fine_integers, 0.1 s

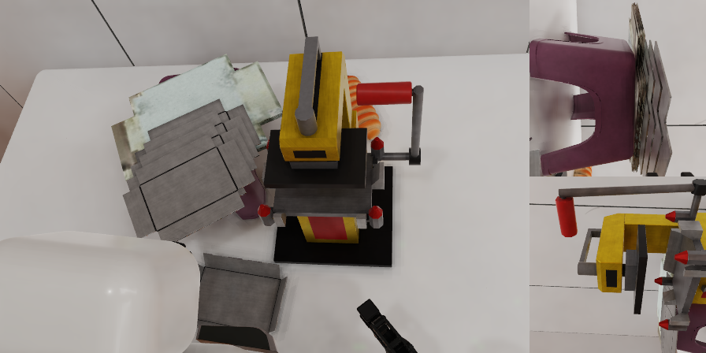R 173 -161 200, 76 65 5, 7 -1 -100, 34. L 259 117 146, 98 -18 -1, 1 -1 100, 22. Camera -1 -197 859, 46 24 -85, 12 -97 -21
17258,-16082,19997,-14441,6129,-7317,3402,25912,11651,14640,12995,10764,10754,2211

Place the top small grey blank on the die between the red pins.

17251,-16075,20024,-14433,6137,-7309,3358,28250,11151,14812,12949,10726,10721,2221
